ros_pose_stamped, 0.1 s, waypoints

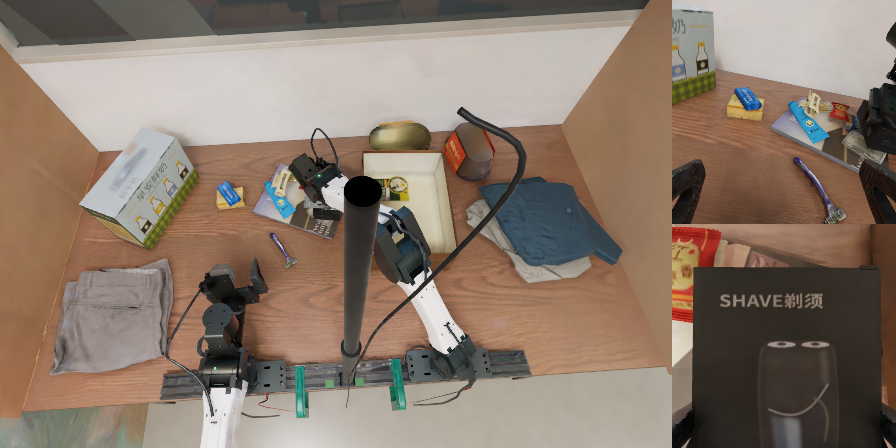R 473 18 80, 44 -11 -89, -17 -99 4, 78. L 239 250 173, 99 1 -16, 4 -98 19, 94. Camera -104 18 1007, 47 -2 -88, -6 -100 -2
right_pose: {position: {x: 0.4730, y: 0.0180, z: 0.0796}, orientation: {x: 0.969, y: -0.077, z: 0.230, w: 0.040}}
right_gripper: {position: 0.0780}
left_pose: {position: {x: 0.2389, y: 0.2499, z: 0.1727}, orientation: {x: 0.756, y: 0.078, z: 0.647, w: 0.059}}
left_gripper: {position: 0.0940}

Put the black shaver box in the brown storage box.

right_pose: {position: {x: 0.4530, y: 0.0192, z: 0.1496}, orientation: {x: 0.966, y: -0.075, z: 0.245, w: 0.021}}
right_gripper: {position: 0.0729}
left_pose: {position: {x: 0.2390, y: 0.2498, z: 0.1729}, orientation: {x: 0.756, y: 0.078, z: 0.647, w: 0.059}}
